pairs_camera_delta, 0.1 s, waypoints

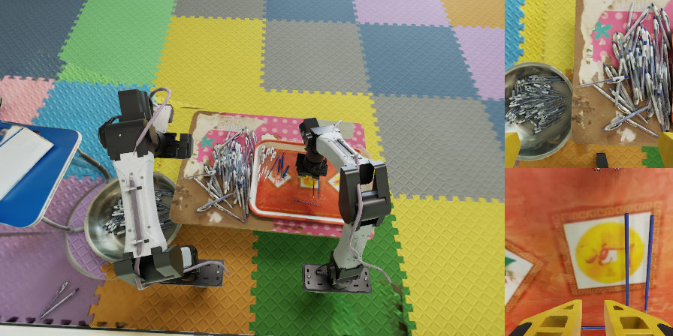R 193 29 1034, -1 48 87, 97 20 -10, 14. L -227 -60 782, 3 -2 100, 100 5 -3, 94. Camera 984, 1 -46 -89

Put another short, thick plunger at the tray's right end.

R: position x=-21 y=-26 z=+8 rotation rx=+0.7 ry=+2.1 rz=+5.0 grip=+1 | L: position x=+0 y=+0 z=+0 rotation rx=+0.1 ry=+0.0 rz=+0.1
